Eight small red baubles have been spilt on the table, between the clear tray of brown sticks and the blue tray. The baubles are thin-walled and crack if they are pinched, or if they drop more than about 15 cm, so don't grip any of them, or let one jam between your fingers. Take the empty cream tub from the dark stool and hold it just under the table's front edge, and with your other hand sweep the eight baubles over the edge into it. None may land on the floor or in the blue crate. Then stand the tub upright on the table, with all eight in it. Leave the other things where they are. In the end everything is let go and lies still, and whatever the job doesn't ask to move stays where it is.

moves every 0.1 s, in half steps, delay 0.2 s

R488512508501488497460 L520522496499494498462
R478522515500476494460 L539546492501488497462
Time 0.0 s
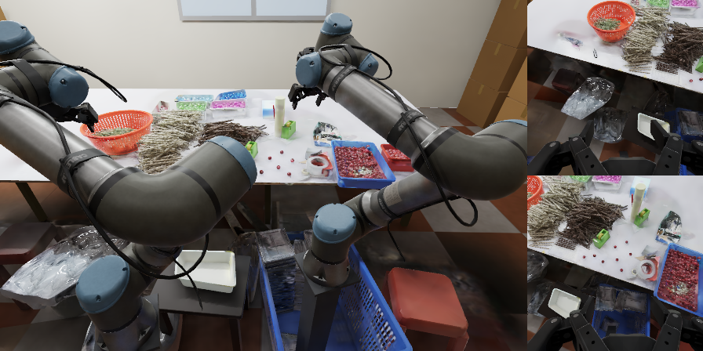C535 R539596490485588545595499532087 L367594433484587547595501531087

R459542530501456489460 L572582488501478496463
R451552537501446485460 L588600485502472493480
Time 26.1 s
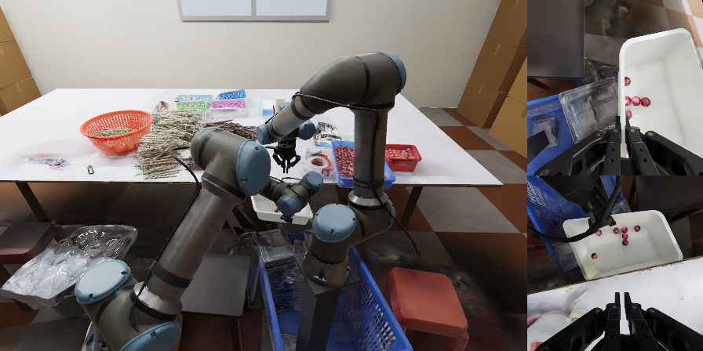C535 R528688532500600500402500520010 L524723482468588534514469594007

R500502659500490500500
R500502657500490500500
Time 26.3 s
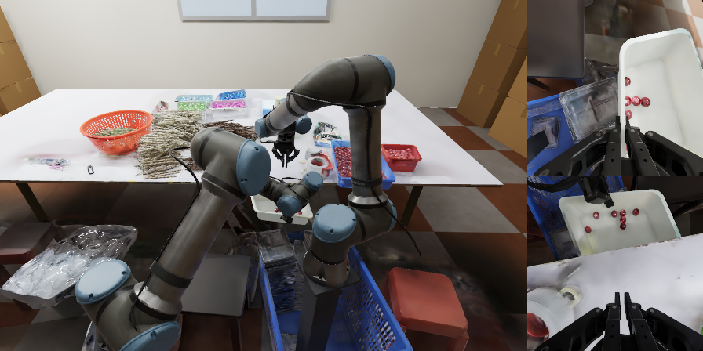C535 R528688543500600500402500518010 L524723482468588534514469594007

R499502656500490500500
R498502654500490500500
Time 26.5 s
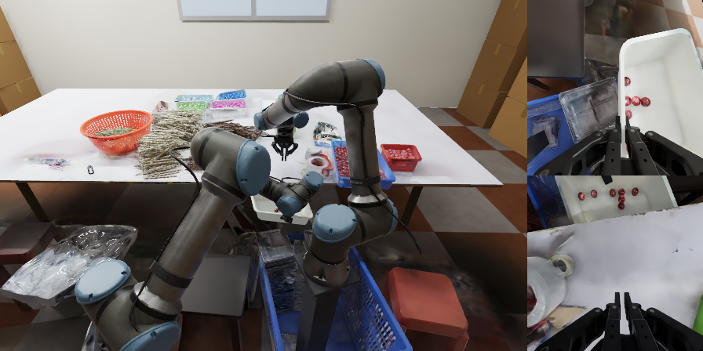C535 R528688561500600500401500514010 L524723482468588534514469594007

R499502637500492500500
R500502620500492500500
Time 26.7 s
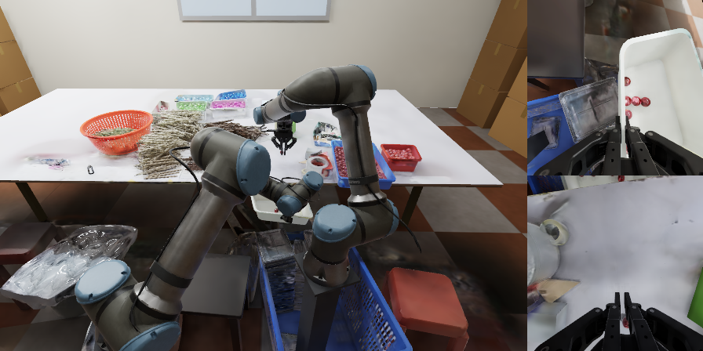C535 R528688575500600500401500511010 L524723482468588534514469594007

R499508589
R500512571
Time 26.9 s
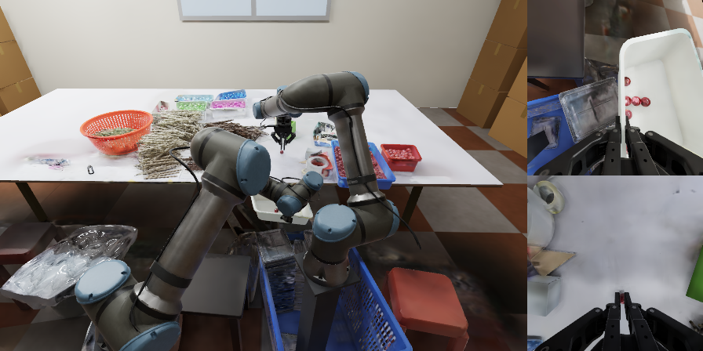C535 R528688583500600500400500509010 L524723482468588534514469594007

R499512536
R501506516
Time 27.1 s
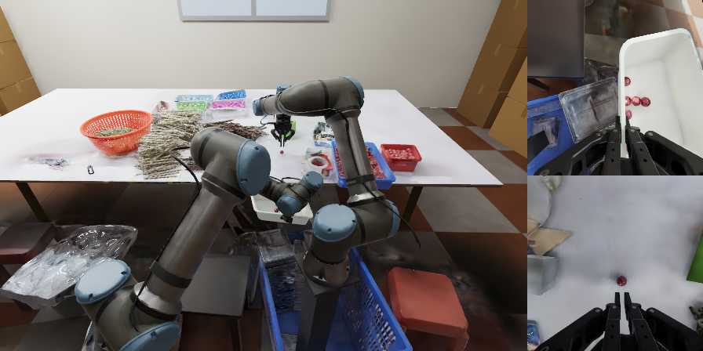C535 R528689590500600500400500508010 L524723482468588534514469594007

hold
hold
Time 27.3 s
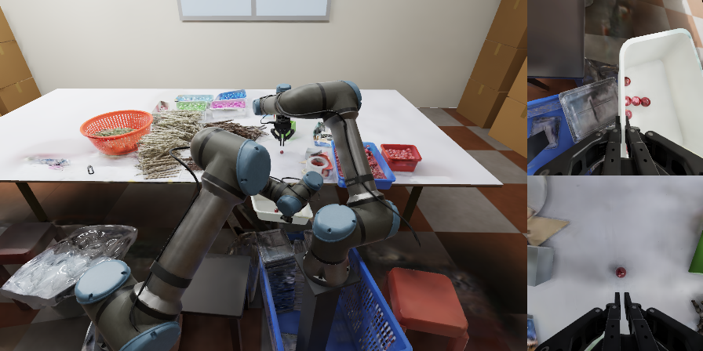C535 R528689592500600500400500508010 L524723482468588534514469594007

hold
R501518496
R500534494
R498536480
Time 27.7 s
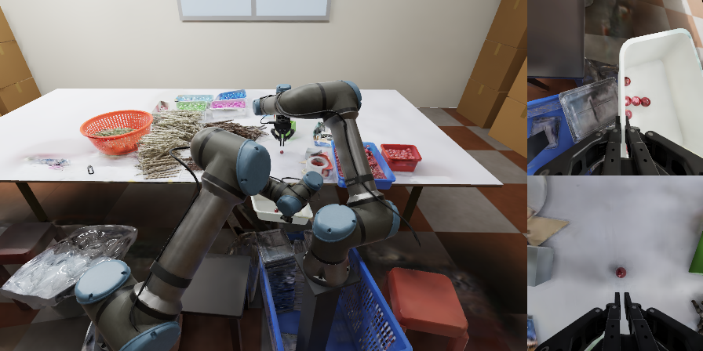C535 R528691592500600500400500508010 L524723482468588534514469594007

R497524470
R493510452
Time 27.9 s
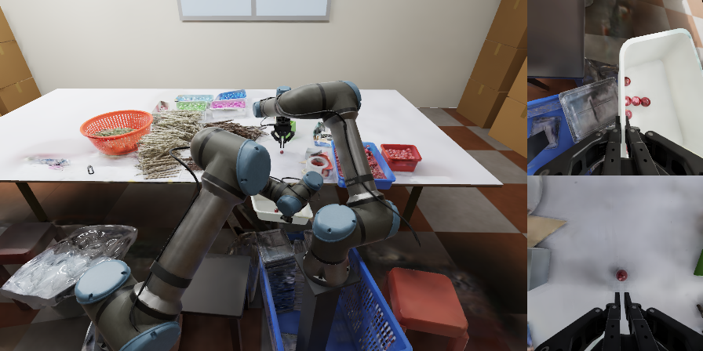C535 R528694591500600500400500508010 L524723482468588534514469594007

R494496447
R490494423
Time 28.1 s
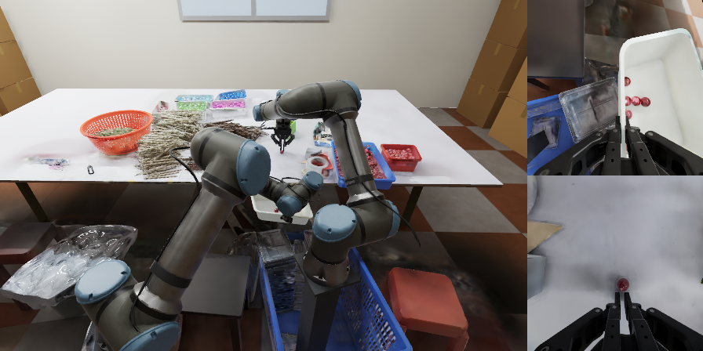C535 R528696587500600499400500508010 L524723482468588534514469594007

R489492407
R488492388
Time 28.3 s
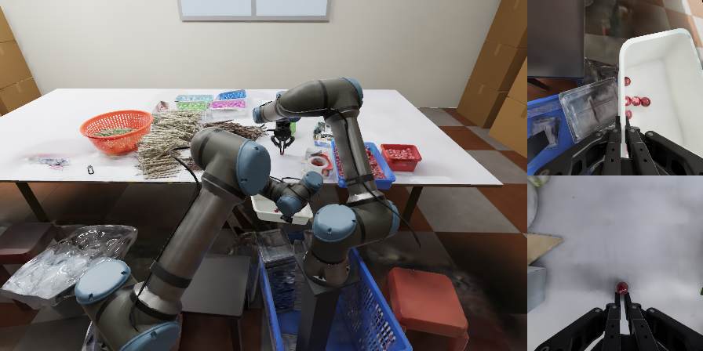C535 R527696578500600499400500508010 L524723482468588534514469594007

R488492384
R487494380
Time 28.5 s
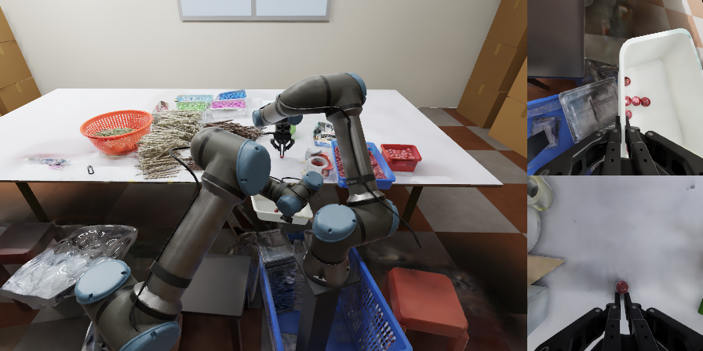C535 R526696568500600499400500508010 L524723482468588534514469594007

R487494380
R488494382
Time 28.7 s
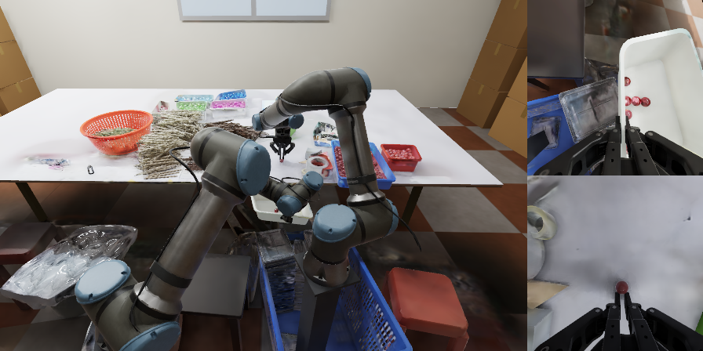C535 R525696559500600499400500508010 L524723482468588534514469594007

R490496382
R488494382
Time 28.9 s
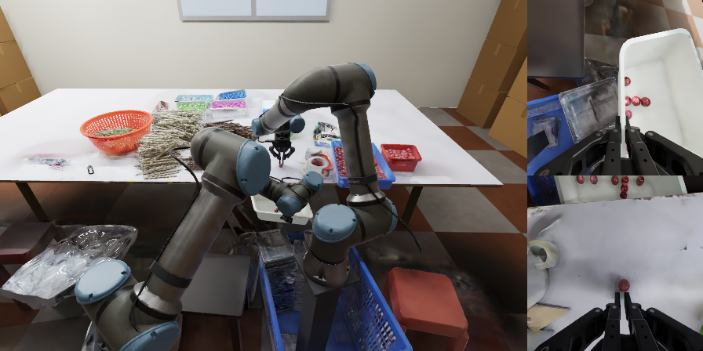C535 R524696545500600499400500508010 L524723482468588534514469594007

R489496380
R489496386
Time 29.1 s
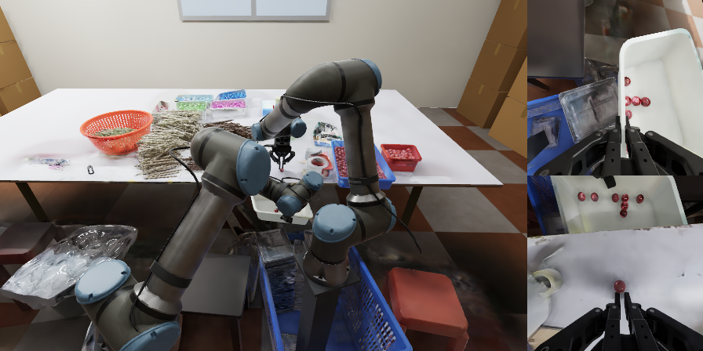C535 R524696537500600499400500508010 L524723482468588534514469594007

R490496394
R494476428
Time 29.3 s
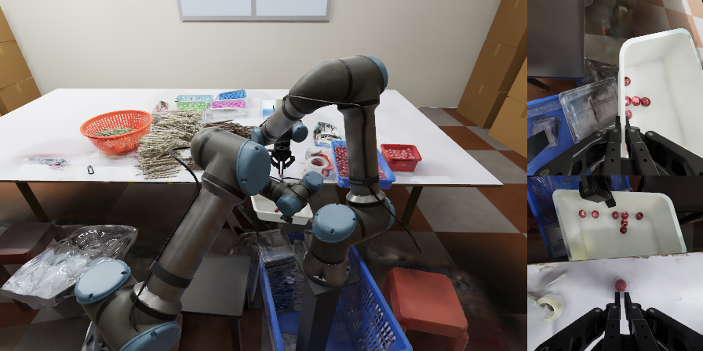C535 R523695524500600500400500508010 L524723482468588534514469594007

R499456458
R515422501500498500500
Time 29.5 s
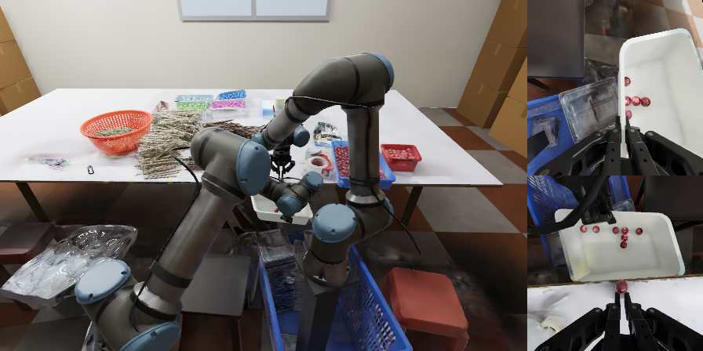C535 R522693517500600500400500508010 L524723482468588534514469594007

R527404525
R541392542500494500500
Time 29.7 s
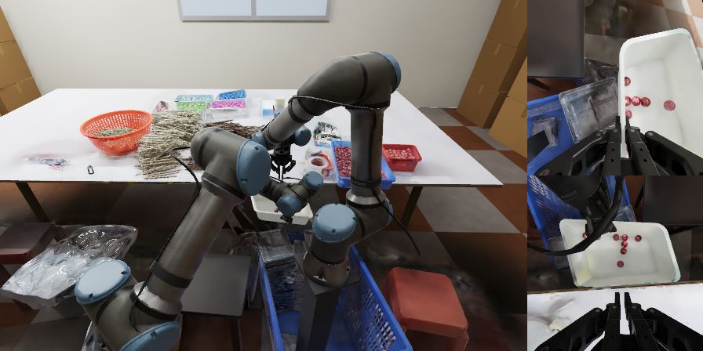C535 R524687517500600499400500508010 L524723482468588534514469594007

R548396537502492499500
R543414528502492499500
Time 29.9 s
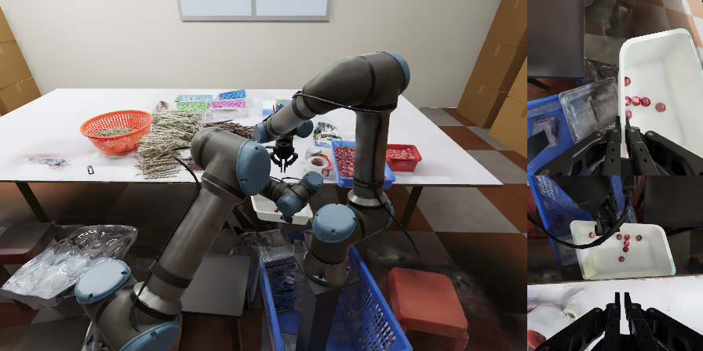C535 R528677521500600499400500506010 L524723482468588534514469594007

R535430525502494499500
R517462514
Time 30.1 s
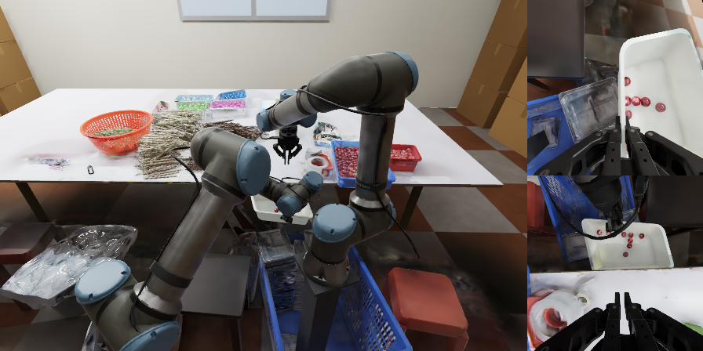C535 R531671523501600500400501504010 L524723482468588534514469594007

R506480506
R500496500
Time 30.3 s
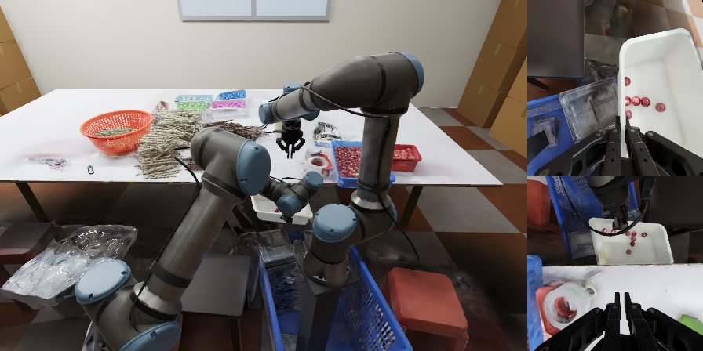C535 R533667525501600500400501502010 L524723482468588534514469594007

hold
hold
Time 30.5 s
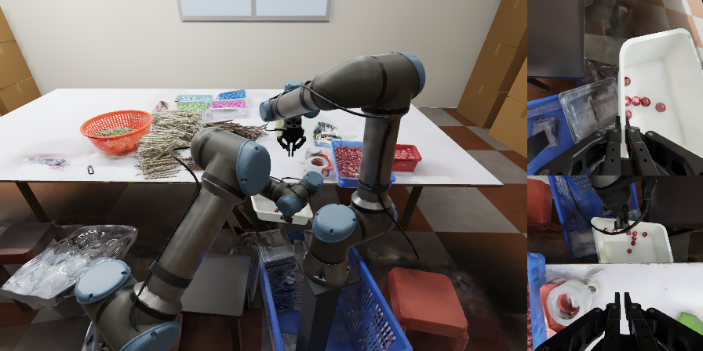C535 R533666525501600500400501502010 L524723482468588534514469594007

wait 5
R527492500500500500540 L499500477
R554482498500500500540 L498498454
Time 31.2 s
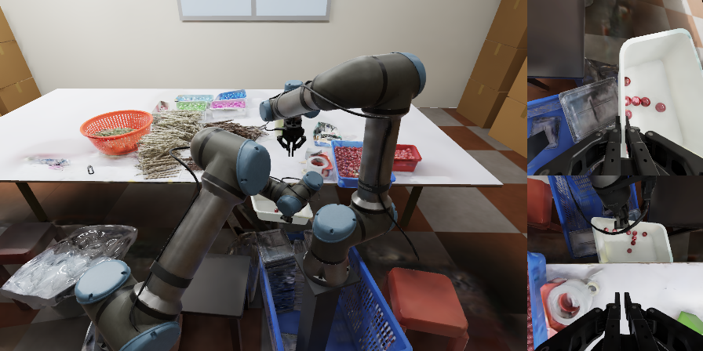C535 R533666525501600500400501502010 L524723482468588534514469594007

R598468498501500502540 L494472428498502501493
R619460498501500502540 L491446419496504501493
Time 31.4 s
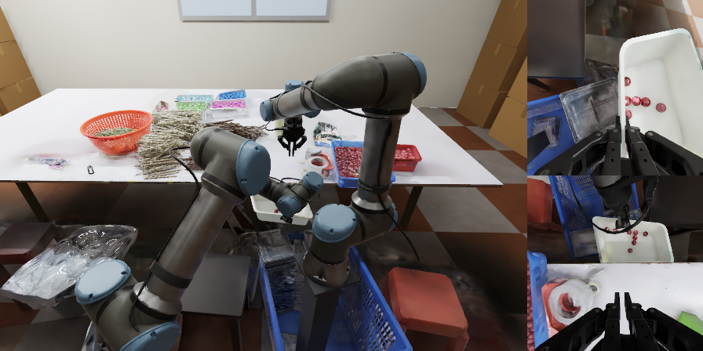C535 R539664525501600500400501502029 L523722477468588534514469594007

R639454500501500502540 L488400441494506500493
R642452499500500500540 L488372468492508501493
